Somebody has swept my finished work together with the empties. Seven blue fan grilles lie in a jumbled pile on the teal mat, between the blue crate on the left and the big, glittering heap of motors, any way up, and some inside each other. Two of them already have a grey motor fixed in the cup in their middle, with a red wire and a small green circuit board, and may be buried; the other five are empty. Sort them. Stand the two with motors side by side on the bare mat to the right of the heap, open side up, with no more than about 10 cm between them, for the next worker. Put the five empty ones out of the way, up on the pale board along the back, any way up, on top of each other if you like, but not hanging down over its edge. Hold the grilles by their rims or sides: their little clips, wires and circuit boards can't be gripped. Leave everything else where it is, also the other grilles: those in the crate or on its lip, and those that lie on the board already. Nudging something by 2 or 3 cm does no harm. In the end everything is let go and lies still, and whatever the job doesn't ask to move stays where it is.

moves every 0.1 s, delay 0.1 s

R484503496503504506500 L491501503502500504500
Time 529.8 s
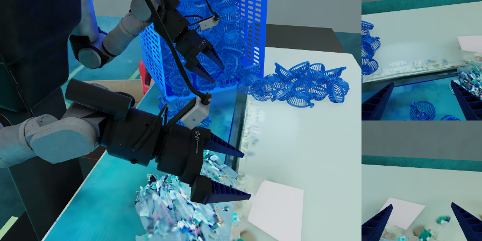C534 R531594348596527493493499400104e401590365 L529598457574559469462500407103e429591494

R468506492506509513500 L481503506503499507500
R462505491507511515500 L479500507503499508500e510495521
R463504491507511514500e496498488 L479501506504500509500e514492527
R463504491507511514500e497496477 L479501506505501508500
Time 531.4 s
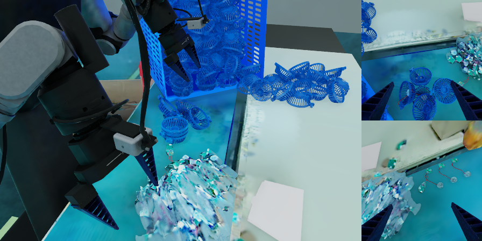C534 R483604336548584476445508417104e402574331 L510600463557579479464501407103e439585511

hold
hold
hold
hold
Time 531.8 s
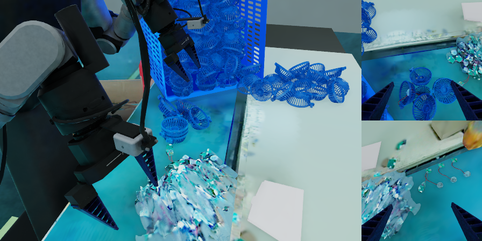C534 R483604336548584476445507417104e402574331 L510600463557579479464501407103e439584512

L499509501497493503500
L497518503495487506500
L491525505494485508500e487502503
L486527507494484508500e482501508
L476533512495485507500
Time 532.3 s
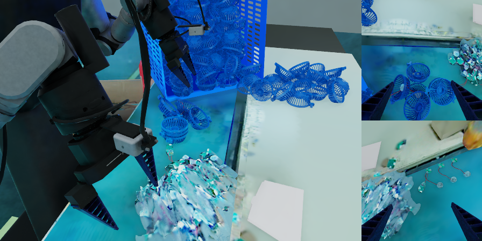C534 R483604336548584476445507417104e402574331 L508607464554582483482491402103e434586511

L469536514494486507500
L462537516495487507500
L462536517496487507500
L476522509497493504500e469493507
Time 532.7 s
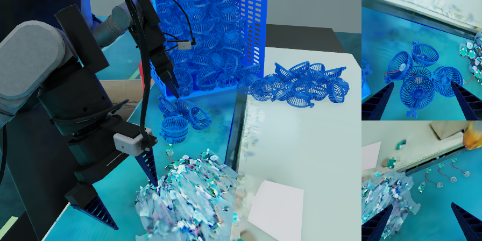C534 R483604336548584476445507417104e402574331 L496622470550586487504482402103e417586512

L492507503e491495507
hold
hold
hold
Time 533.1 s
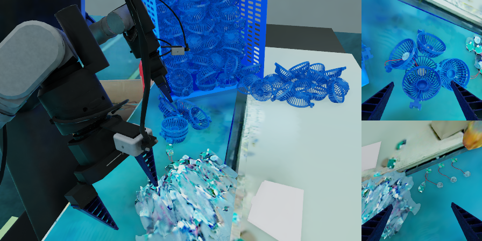C534 R483604336548584476445507417104e402574331 L492625471548587487508481402103e409584515

hold
L498505500495503499500
L495510500490506497500
L494515506490505497500
L494516506490505498500
L501519502494503499500
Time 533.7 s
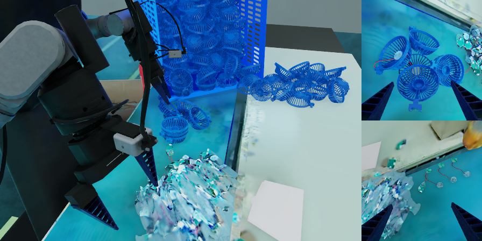C534 R483604336548584476445507417104e402574331 L490629469550581470498467406103e401580519

L508522500498501499500
L508516495
L504509497
L503503498500500500460
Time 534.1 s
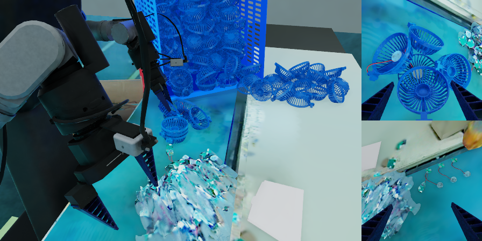C534 R483604336548584476445507417104e402574331 L492636469550579466496463407103e400579520

L502501499500500500460
L501500499500500500460
L501500500500500500460
L501500500500500500460
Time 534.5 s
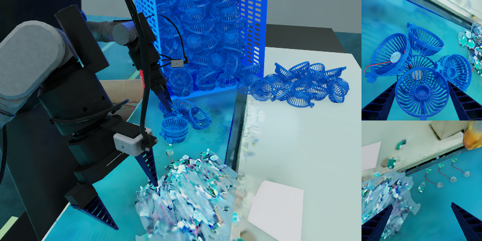C534 R483604336548584476445507417104e402574331 L492636469550579466496463407087e400579519

L500500500500500500460
L502483499
L504466497500500498490
L518460491499500491490
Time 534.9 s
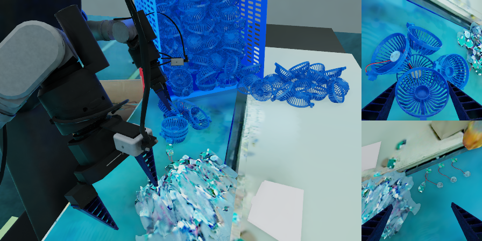C534 R483604336548584476445507417104e402574331 L492632469550580466496463407087e401579519

L525466485498500487490
L517481489498500491490
L504494495499501497490
hold
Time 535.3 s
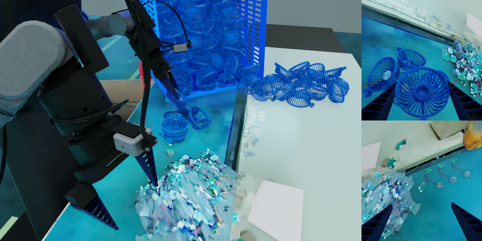C534 R483604336548584476445507417104e402574331 L499621465559572465491462408087e403581518

hold
hold
L522503493502500496490
L544506486504501491490
L553505480504502489490
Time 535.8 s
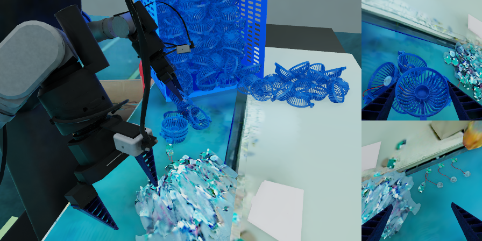C534 R483604336548584476445507417104e402574331 L505623463562571466490465407087e407583516

L552507482504502489490
L552507481504501489490
L551508482505501489490
L552507481504502489490
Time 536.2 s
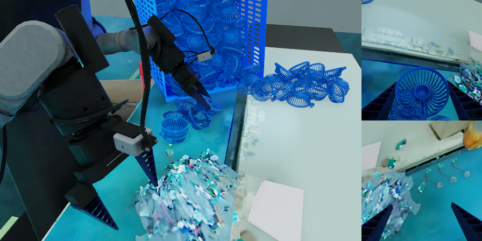C534 R483604336548584476445507417104e402574331 L527625457573561470483474405087e420588508

L552508482504501489490
L552507482505501489490
L551508481505502490490e539497482
L552508483505501490490e541494482
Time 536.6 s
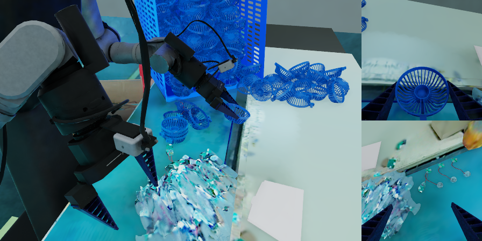C534 R483604336548584476445507417104e402574331 L551628448582549472477484404087e436589497

L552508483505501489490
L541516485503501492490
L532524490502500496490
L518523496
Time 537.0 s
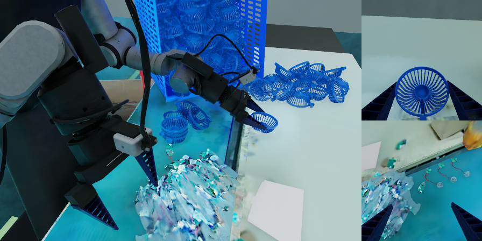C534 R483604336548584476445507417104e402574331 L568633443587540473474492404087e448587489

L508517497
L502509501
L498508502
L500500500500500500490
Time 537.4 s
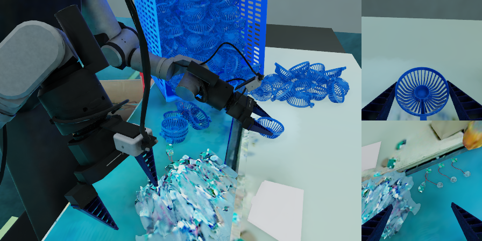C534 R483604336548584476445507417104e402574331 L571636442588538473473493404088e452585484

L500500500
L499501501
L500497501
L500497500
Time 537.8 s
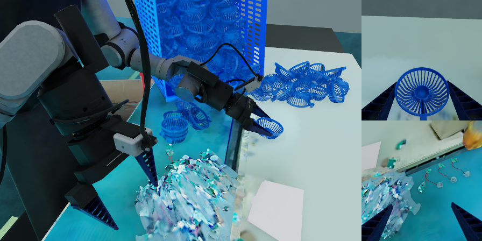C534 R483604336548584476445507417104e402574331 L571635442588538473473493404087e452585485

hold
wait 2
L500502500
L500503500
L500502500500500500517
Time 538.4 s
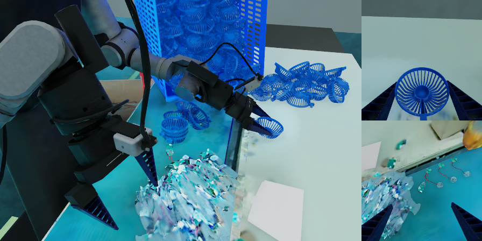C534 R483604336548584476445507417104e402574331 L571636442588539473473493404087e452586485

L501500500500500500517
L501499500500500500515
hold
hold
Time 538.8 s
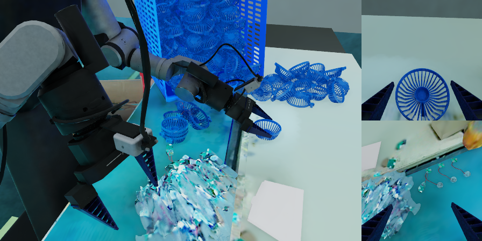C534 R483604336548584476445507417104e402574331 L571636442588539473473493404103e451586485

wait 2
L481489504
L461478509501501501500
L448481503505505504460e466508541
L447484494508509505460e476501540
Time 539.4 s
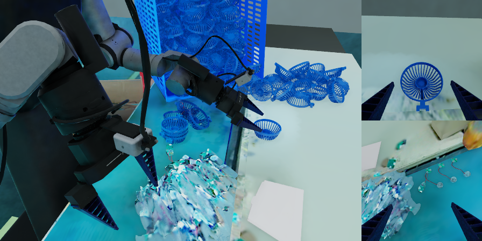C534 R483604336548584476445507417104e402574331 L561631444587541473473495404096e444588492

L445487488509511506460
L444489489510510507460
L445490490510511507472
L444491491510511507488
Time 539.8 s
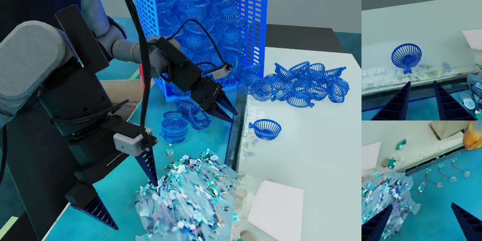C534 R483604336548584476445507417104e402574331 L536626440576556467457506410032e435587506

L444493496511511507500
L444494496510511507500
L445497500510511508500
L443499502511511508500
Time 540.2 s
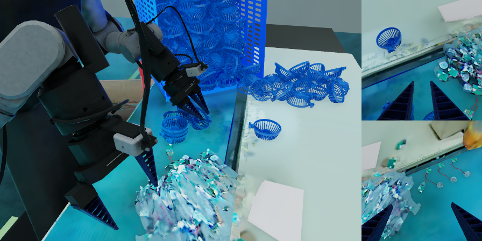C534 R483604336548584476445507417104e402574331 L516624440566567466444513418031e432586512

L444500506511512508500
L444502507511512508500
L446503509512511508500e491499505
L445503508511512509500
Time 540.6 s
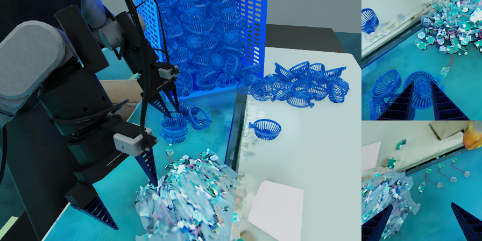C534 R483604336548584476445507417104e402574331 L493625443551580469430519431031e430584517

L468501504506507505500
L490500501
hold
hold
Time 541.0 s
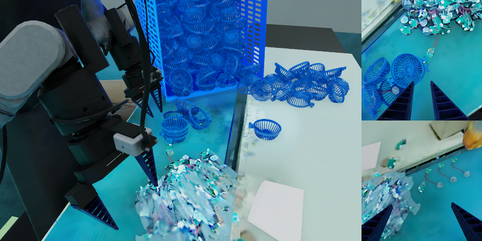C534 R483604336548584476445507417104e402574331 L482625444544585472423519439031e428584517

hold
L503505497497492502500
L507509494494485504500
L510513493492483505500
L512514493492482506500
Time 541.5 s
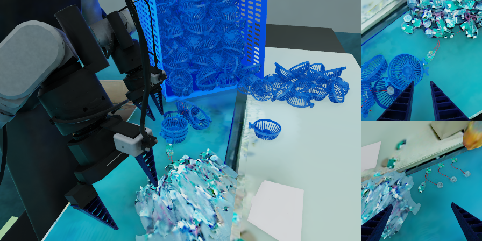C534 R483604336548584476445507417104e402574331 L483628442544585473431513428031e426586513

L513522493496489504500
L516528492499496501500
L510519496
L505508498
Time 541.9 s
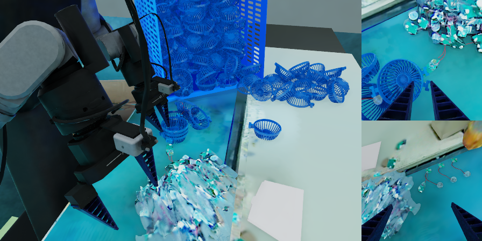C534 R483604336548584476445507417104e402574331 L488636439544586474441506419031e425588508

L504505497
L503503498499500500469
L501501499500500500469
L501500500500500499483
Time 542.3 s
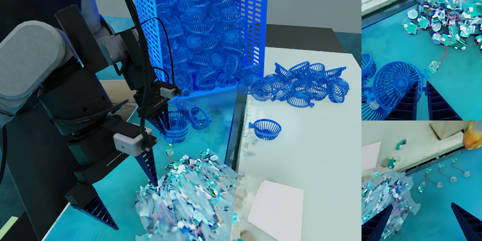C534 R483604336548584476445507417104e402574331 L489638438544586474441505419012e425588508

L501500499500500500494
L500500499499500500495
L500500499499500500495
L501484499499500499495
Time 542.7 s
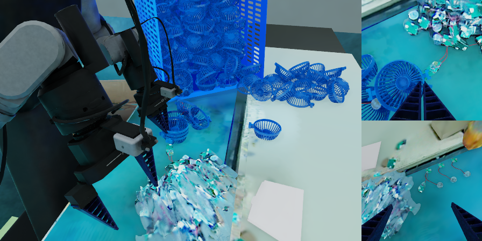C534 R483604336548584476445507417104e402574331 L490638439544586474441506419006e426588508

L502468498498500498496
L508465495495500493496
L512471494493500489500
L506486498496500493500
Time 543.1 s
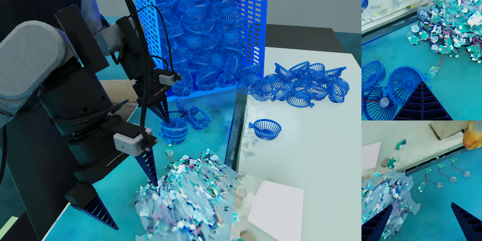C534 R483604336548584476445507417104e402574331 L491628437550581470441506419000e426588508

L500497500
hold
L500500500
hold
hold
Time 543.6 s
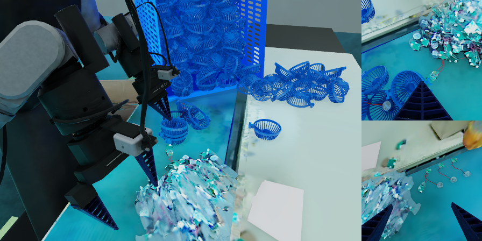C534 R483604336548584476445507417104e402574331 L492626437553579468441506419000e425588510

hold
L491510505501500505530
L482520510502500511530
L491524507503500508521
L504522500502500503505
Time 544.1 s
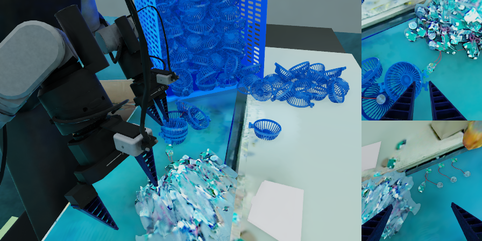C534 R483604336548584476445507417104e402574331 L488631438546583469441502419027e424587510

L506516496
L504509497
L502503498500500500470
L501501499500500500470
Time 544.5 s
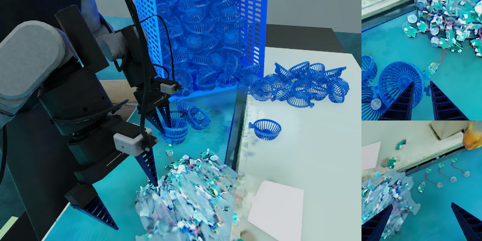C534 R483604336548584476445507417104e402574331 L489636438544585470441502419024e425588509

L501500499500500500483
hold
hold
hold
L501486498
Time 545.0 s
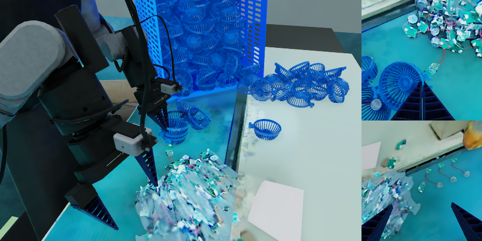C534 R483604336548584476445507417104e402574331 L490636438544585470441502419004e425588509

L502473498
L508466495
L512467494
L509480496
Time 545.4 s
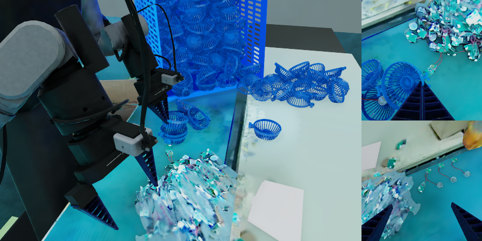C534 R483604336548584476445507417104e402574331 L491627437543585470441502419003e429588507

L504492499
hold
hold
hold
